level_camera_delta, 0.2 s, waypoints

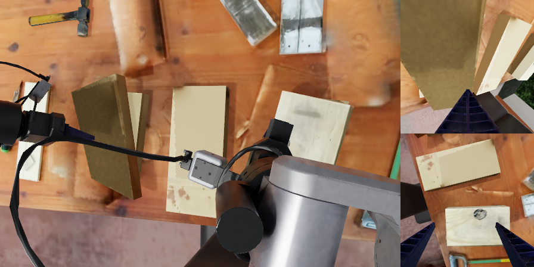R -75 555 -54, -32 94 9, 29 0 96, 103. L -477 657 -3, 53 84 -11, 84 -50 21, 0. Camera 804, -30 95 1, 95 30 0

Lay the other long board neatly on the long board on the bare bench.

R500500500500500500499 L406519489493475506500
